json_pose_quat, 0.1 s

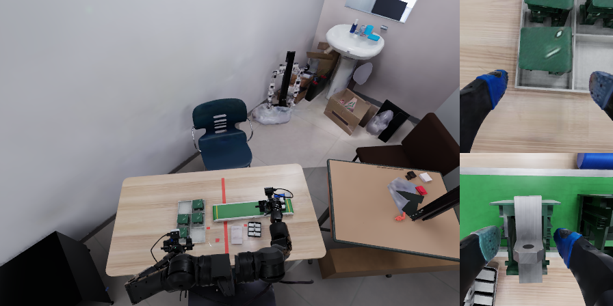R 375 -248 77, 32 1 -95, 4 -100 0, 50. L 227 250 91, 71 2 -70, 2 -100 0, 76. Camera -148 -29 1396, 57 -1 -82, -7 -100 -3
{"right": {"position": [0.375, -0.248, 0.077], "rotation": [0.002, -0.987, -0.018, -0.162], "gripper": 0.050}, "left": {"position": [0.227, 0.250, 0.091], "rotation": [0.006, -0.923, -0.011, -0.385], "gripper": 0.076}}

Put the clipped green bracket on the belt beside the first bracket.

{"right": {"position": [0.380, -0.248, 0.080], "rotation": [0.000, -0.985, -0.023, -0.169], "gripper": 0.009}}
